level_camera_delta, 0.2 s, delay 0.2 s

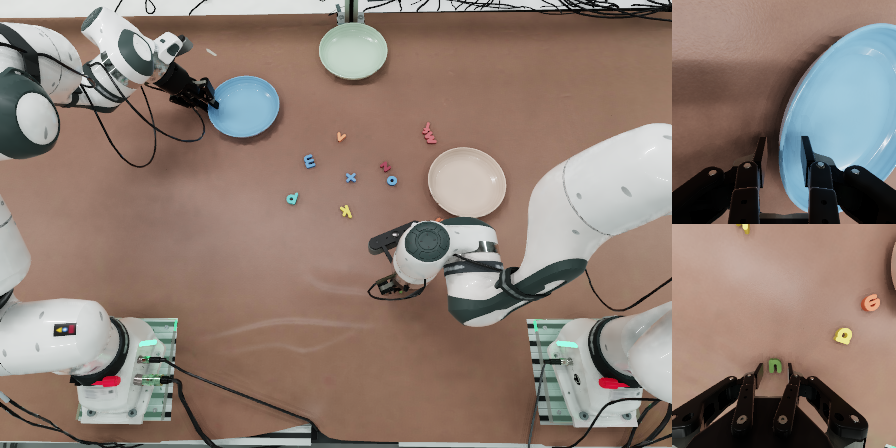R 141 1016 197, 0 100 1, 93 0 38, 44. L -370 1016 703, 47 88 -1, 88 -47 -1, 31. Camera 1044, -2 94 33, 100 2 0

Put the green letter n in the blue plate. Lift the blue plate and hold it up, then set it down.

R499512500499498500500 L498500499500500500499
